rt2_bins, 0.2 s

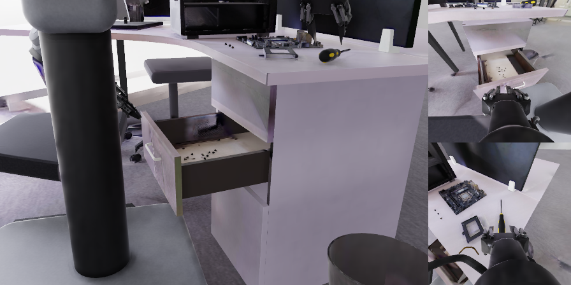R 525 -11 52, 45 39 -80, 66 -75 0, 57. L 109 256 -181, 70 -14 -71, -18 -98 1, 20. Camera 48 -789 150, 25 90 -37, 97 -26 1

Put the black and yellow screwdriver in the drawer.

0 128 127 128 128 128 128 92 129 130 109 128 129 133 195
